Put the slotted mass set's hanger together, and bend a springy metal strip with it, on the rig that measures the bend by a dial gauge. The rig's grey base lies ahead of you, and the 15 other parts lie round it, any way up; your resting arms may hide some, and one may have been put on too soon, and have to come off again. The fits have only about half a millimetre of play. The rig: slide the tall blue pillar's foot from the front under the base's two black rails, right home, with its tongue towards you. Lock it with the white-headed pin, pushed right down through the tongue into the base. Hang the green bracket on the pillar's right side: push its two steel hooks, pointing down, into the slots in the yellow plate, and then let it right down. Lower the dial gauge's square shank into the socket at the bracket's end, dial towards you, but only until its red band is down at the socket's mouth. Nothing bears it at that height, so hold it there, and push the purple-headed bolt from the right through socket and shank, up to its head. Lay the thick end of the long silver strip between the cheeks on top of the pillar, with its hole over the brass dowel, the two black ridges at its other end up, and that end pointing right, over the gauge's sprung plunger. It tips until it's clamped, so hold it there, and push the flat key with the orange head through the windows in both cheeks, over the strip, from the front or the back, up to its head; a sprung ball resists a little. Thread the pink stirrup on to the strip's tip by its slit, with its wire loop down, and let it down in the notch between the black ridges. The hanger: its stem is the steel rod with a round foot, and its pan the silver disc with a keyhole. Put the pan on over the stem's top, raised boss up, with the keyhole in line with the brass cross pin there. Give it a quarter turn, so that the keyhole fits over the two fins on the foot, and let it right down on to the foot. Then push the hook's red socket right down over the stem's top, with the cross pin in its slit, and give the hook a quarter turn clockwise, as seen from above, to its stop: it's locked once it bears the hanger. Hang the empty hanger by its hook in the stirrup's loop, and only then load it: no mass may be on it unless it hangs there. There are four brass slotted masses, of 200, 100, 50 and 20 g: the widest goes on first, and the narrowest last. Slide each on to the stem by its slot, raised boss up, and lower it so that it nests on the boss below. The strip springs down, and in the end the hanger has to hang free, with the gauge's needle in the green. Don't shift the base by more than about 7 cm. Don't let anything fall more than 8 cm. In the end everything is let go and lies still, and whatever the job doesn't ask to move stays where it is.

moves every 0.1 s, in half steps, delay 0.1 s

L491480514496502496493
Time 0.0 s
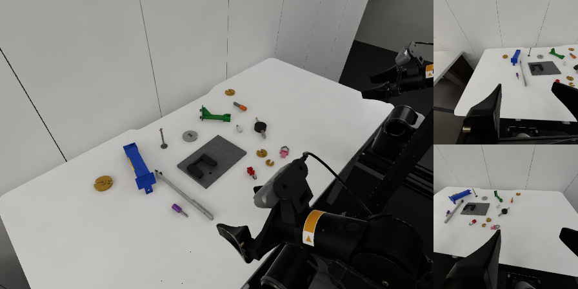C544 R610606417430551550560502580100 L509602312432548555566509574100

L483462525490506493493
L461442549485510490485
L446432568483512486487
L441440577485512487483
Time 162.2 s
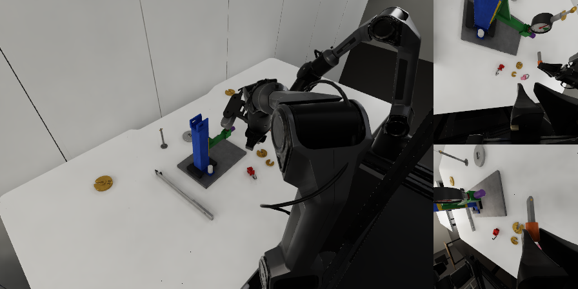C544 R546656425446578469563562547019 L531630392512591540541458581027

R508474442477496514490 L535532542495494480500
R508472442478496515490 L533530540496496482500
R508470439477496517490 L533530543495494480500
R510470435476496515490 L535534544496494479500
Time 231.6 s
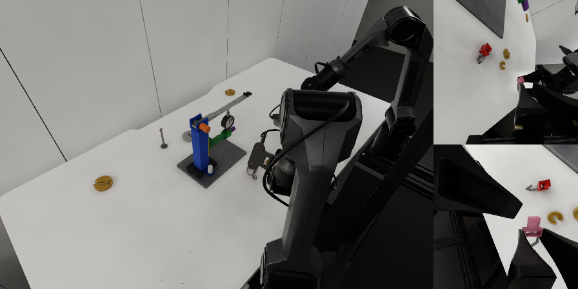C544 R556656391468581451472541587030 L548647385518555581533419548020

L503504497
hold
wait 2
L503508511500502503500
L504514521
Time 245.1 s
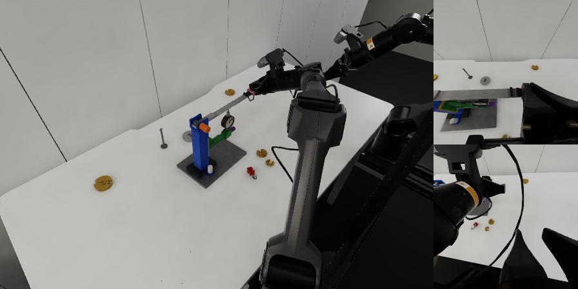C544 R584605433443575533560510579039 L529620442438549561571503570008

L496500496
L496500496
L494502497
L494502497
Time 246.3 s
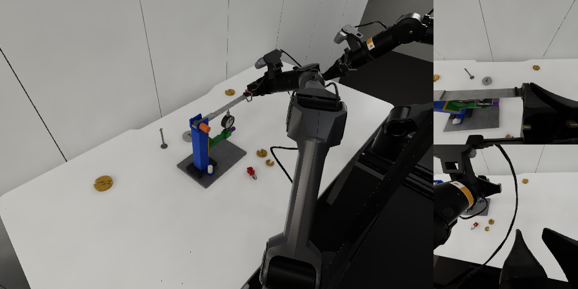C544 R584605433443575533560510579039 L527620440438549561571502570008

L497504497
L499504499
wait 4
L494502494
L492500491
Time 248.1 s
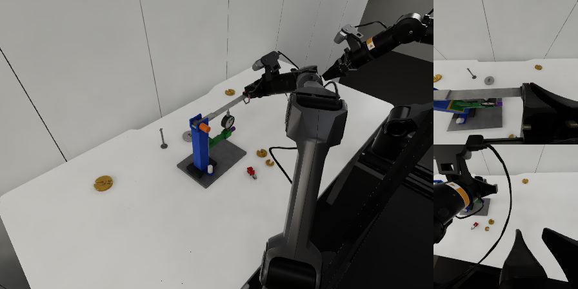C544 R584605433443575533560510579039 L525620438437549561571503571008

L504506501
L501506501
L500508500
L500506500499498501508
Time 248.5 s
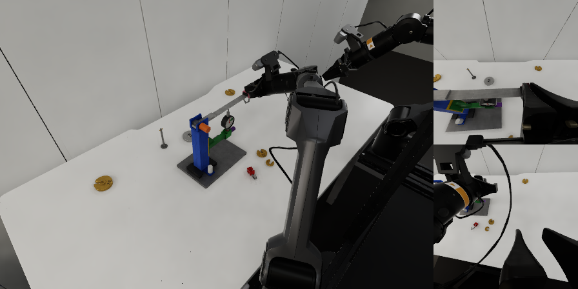C544 R584605433443575533560510579039 L525620438437548561571502571008

L501506499
L501506499499498501514
L501506499
L501506499499498501496
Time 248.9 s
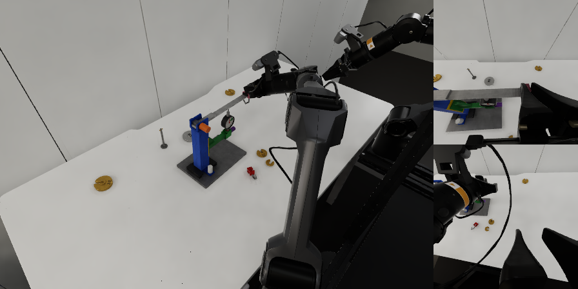C544 R584605433443575533560510579039 L524620438437548560570502571020

L503506500499500501490
L504504501
L504502501
L506500500500500500507
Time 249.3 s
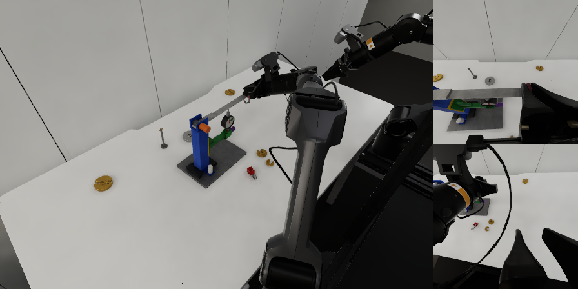C544 R584605433443575533560510579039 L524620438436548560570503572011

L504500499500500500507
L511494492
L514490486
L517488483
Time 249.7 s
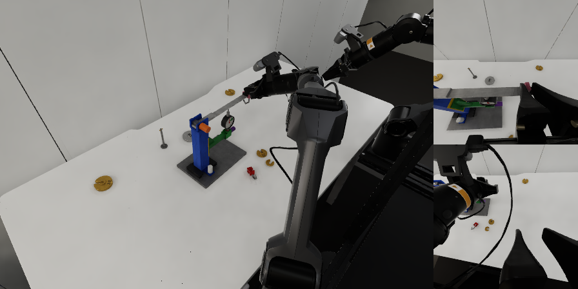C544 R584605433443575533560510579039 L526621437436548560570504572017

L512486486
L507484487
L506482486
L507484485
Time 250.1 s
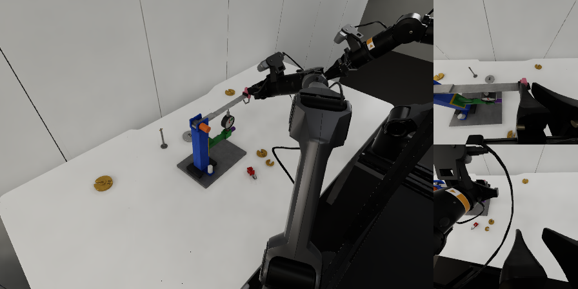C544 R584605433443575533560510579039 L528620436436548560570504571017

L510482485
L510482485
L507486487
L502490490
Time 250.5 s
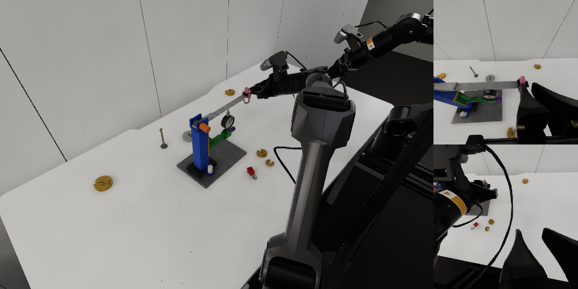C544 R584605433443575533560510579039 L530618434436548560570504571017

L499492493
L497494494
L497492494
L497492494
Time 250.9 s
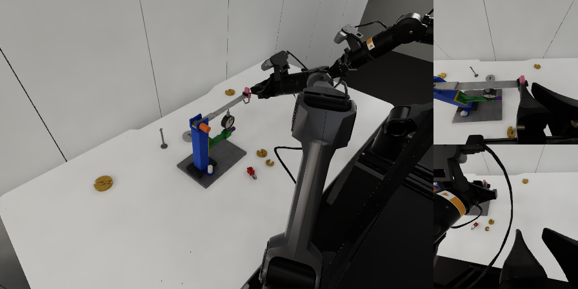C544 R584605433443575533560510579039 L530618434436548560570504571017

L499494496
L500498497
hold
hold
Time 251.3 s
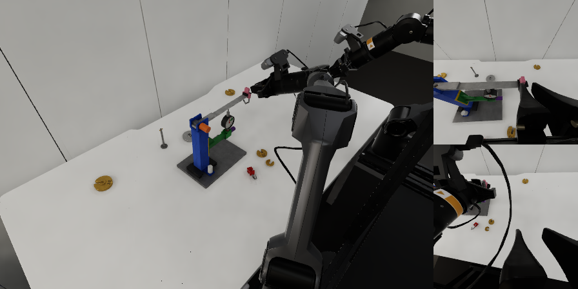C544 R584605433443575533560510579039 L530617434436548560570503572017

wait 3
L499478499
L499456499
L475434497493500498500
L453422495487498498500
L429446490479500495505
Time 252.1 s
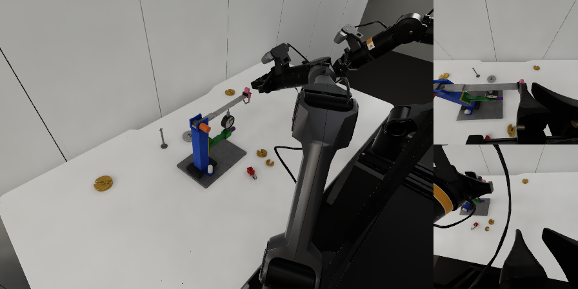C544 R584605433443575533560510579039 L528609433437551559570504572017

L410478487475500494505
L414500488473500492500
L420518491475504491500
L422528494476506490500
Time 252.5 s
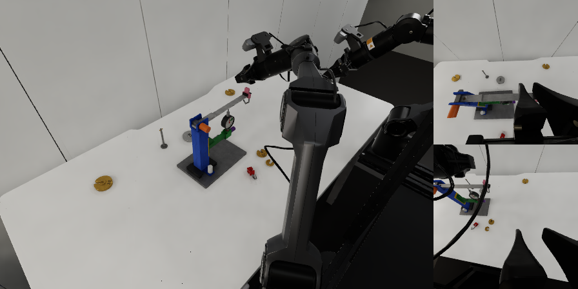C544 R584605433443575533560510579039 L514607430438561549569512572022

L428534497478508491500
L429538504482508490500
L433550509486510488500
L439558512486510488500
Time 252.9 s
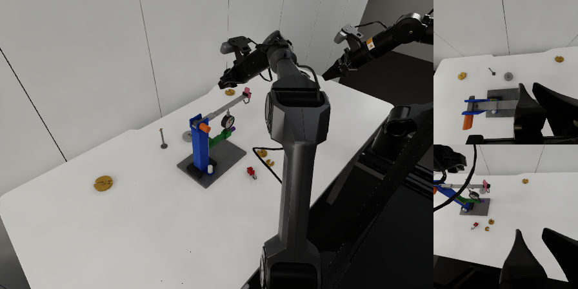C544 R584605433443575533560510579039 L502612428443571542571516569022

L439564512489510488500
L438566510489510488500
L438560510492510489500
L435560507493508487500
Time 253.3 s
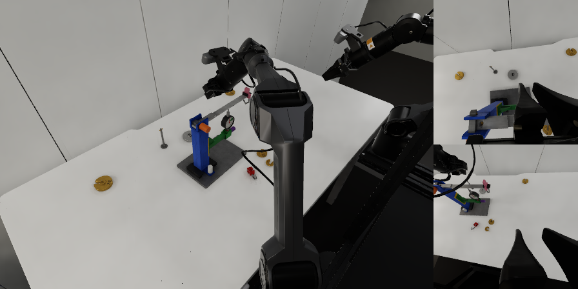C544 R584605433443575533560510579039 L491622427450578538574516566022

L433558506496508487500
L436554506497508489500
L432552504500506489500
L429552501502506490500
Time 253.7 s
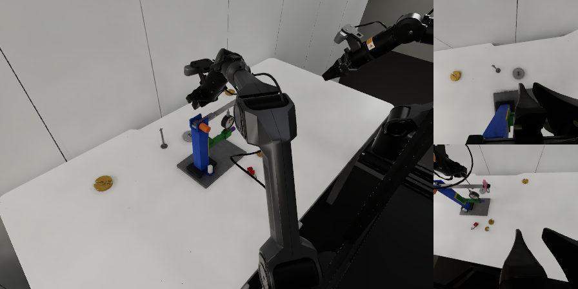C544 R584605433443575533560510579039 L481631425457583535576513563022

L429550501504506490500
L428548497504506490500
L427550493504504490500
L428550492503504492500
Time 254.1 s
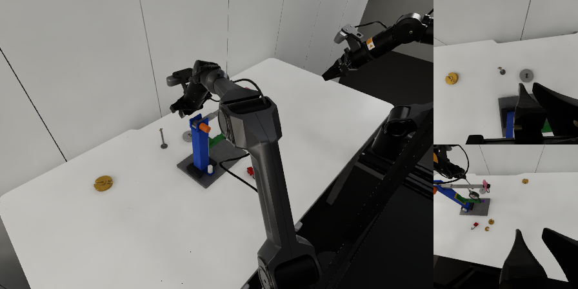C544 R584605433443575533560510579039 L470637423463586536577508563022

L429546490504502493500
L435538493507502496500
L443528496509502497500
L452522499509502497500
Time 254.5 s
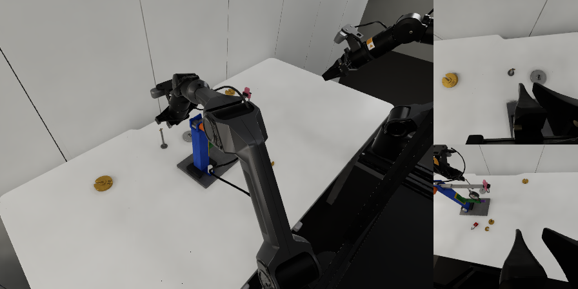C544 R584605433443575533560510579039 L460644420467587536577503563022

L463526502507502499500
L470528507
L476524509507502502500
L479522509
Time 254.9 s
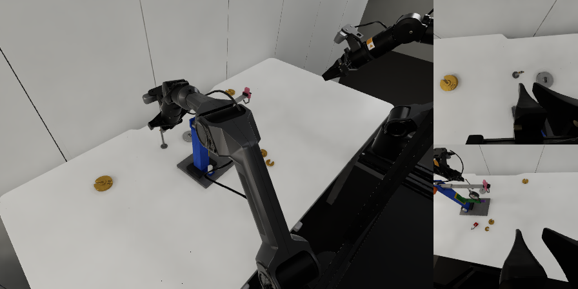C544 R584605433443575533560510579039 L456647419468587537578501563022

L481516510
L483518508
L484520510
L483522511
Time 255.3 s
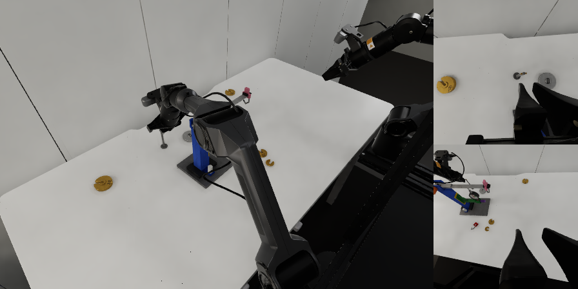C544 R584605433443575533560510579039 L455649419469587538578501563022

L484516510
L484510510
L487504510
L487502510
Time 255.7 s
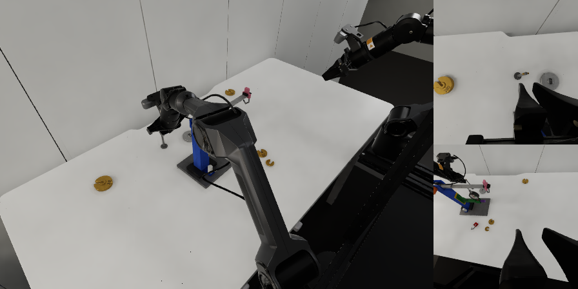C544 R584605433443575533560510579039 L455651419469587538578501563022

L487502510
L487502510
L490502507
L493502504
hold
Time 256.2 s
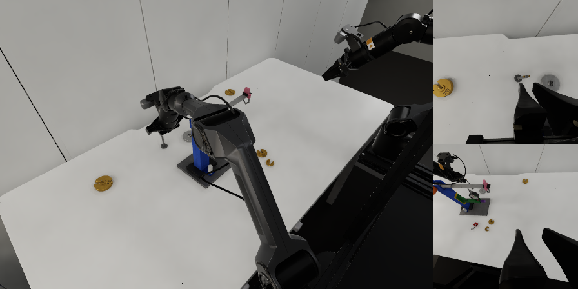C544 R584605433443575533560510579039 L454652420468586539578500563022

hold
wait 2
L498512507499496499500
L497524511499492499500
L497530511497492500500
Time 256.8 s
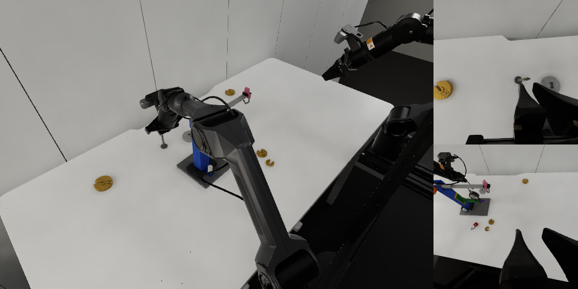C544 R584605433443575533560510579039 L452653422467585540577499564022

L500530506496492499500
L500524503
L503518503
L500516503
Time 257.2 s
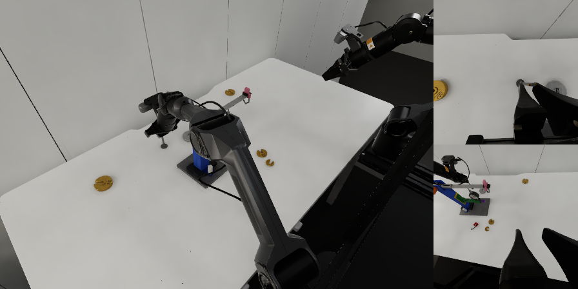C544 R584605433443575533560510579039 L451657423466586539575499566022

L501514501
L503514500
L503512497
L504508496496500499495
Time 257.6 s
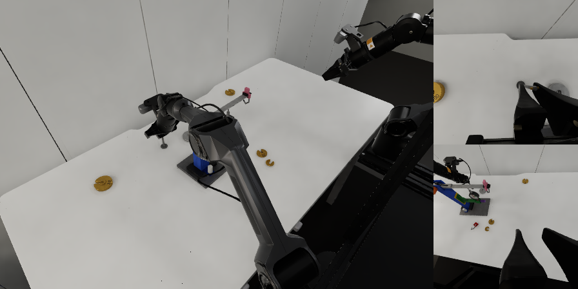C544 R584605433443575533560510579039 L450658424466586539575499566022

L504506496496500499495
L506504497496500499493
L507504496497500500495
L507506496496500499494
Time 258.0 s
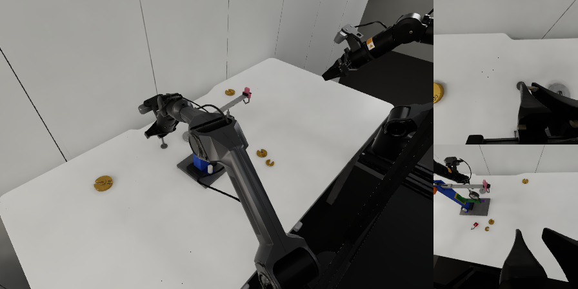C544 R584605433443575533560510579039 L450659424466586539575499566013

L504504496
L503502497
L504502499
L503502500500500500489
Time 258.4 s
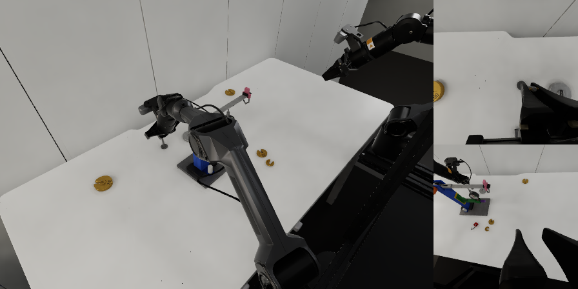C544 R584605433443575533560510579039 L450659423467586538575500567012

L503500500500500500489
L503502500500500500490
hold
hold
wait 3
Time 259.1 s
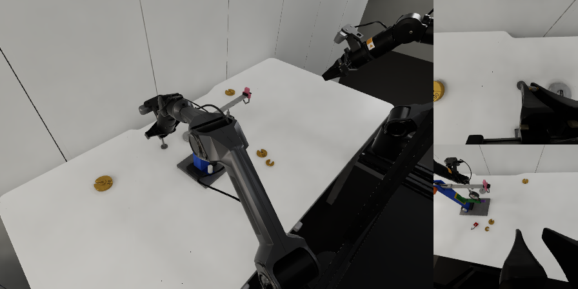C544 R584605433443575533560510579039 L450659423466586538574500567011

L501502501500500500514
L500502500500500500512
L500500500500500500508
hold
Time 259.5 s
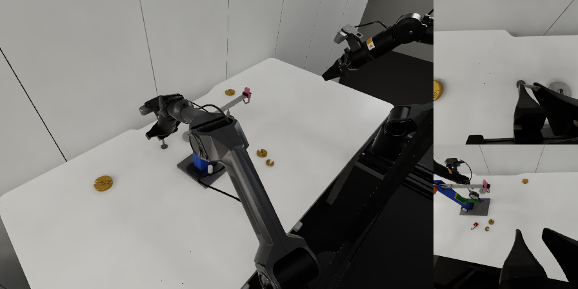C544 R584605433443575533560510579039 L451660423467587537575500567022

L496496501
L496496501
L501486499
L509474495
L513466490
L513458490
L511454492
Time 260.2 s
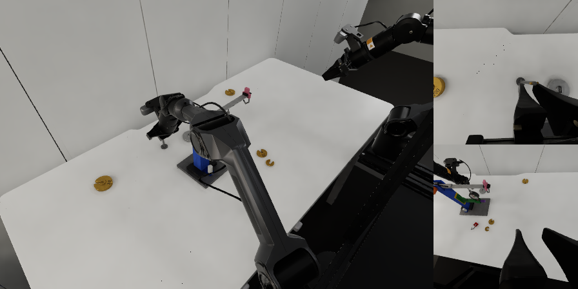C544 R584605433443575533560510579039 L453657421467587536574500567022

L512456489
L507468493
L503478500
L501486504
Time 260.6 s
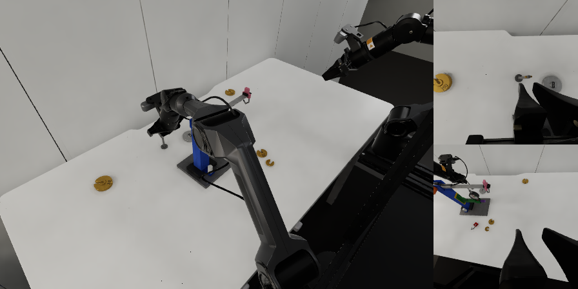C544 R584605433443575533560510579039 L454653420467587536574500567022

L500488503
L500488503
L500488503
L499488504
L500492503
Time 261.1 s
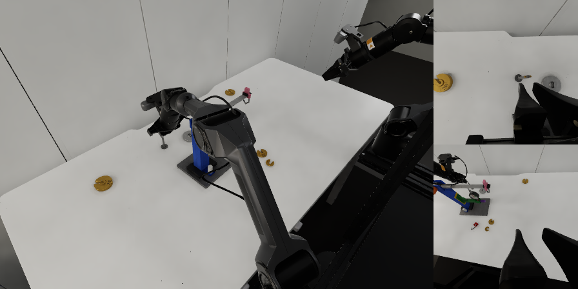C544 R584605433443575533560510579039 L454652420467587537574500567022

L500496503
hold
hold
hold
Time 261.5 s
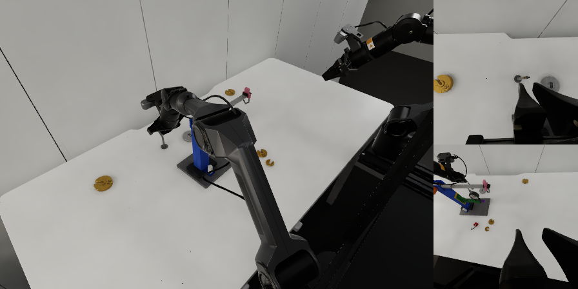C544 R584605433443575533560510579039 L454652420466586537574500567022

L500476500
L500450500
L499440496504512501500
L499442493507522504500
L499478490513532507500
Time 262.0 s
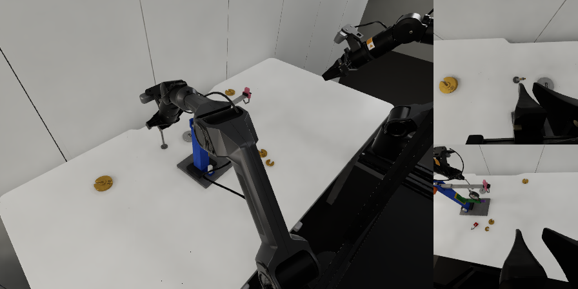C544 R584605433443575533560510579039 L455643421467585541578500563022

L495514489515534507500
L489532488515532507500
L489532488514528509500
L489524491514524509500
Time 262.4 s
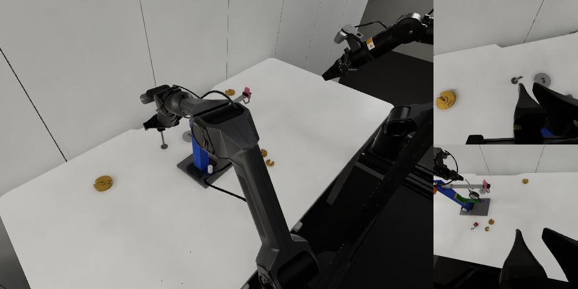C544 R584605433443575533560510579039 L455647419474580553588498547022

L487518493514522509500
L487516493513520507500
L489516491513518507500
L489516491510516507500
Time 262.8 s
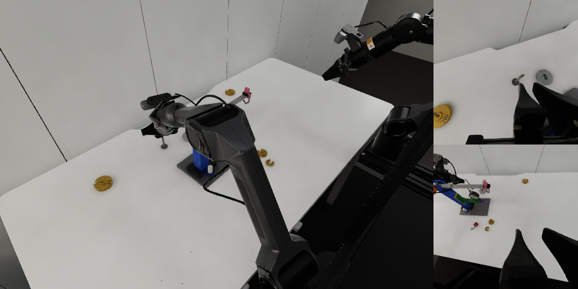C544 R584605433443575533560510579039 L454650418478575562594499535022

L489518491510516507500
L490524496507512504500
L490530498506508503500
L492534500503506500500
